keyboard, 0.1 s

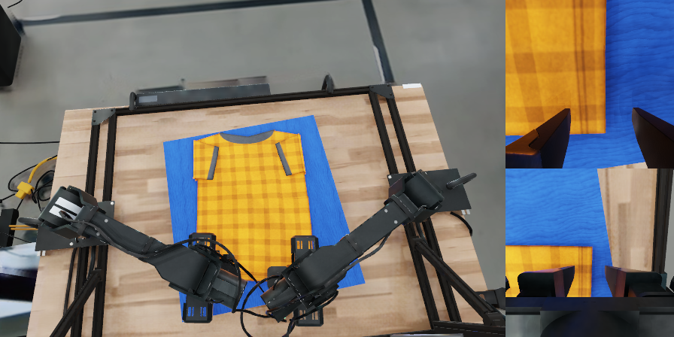R 107 845 57, 3 100 2, -1 2 -100, 41. L -132 842 63, -4 100 2, -1 2 -100, 41. Camera 966, -2 92 38, 100 2 0

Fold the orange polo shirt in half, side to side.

R> f2 L> f2
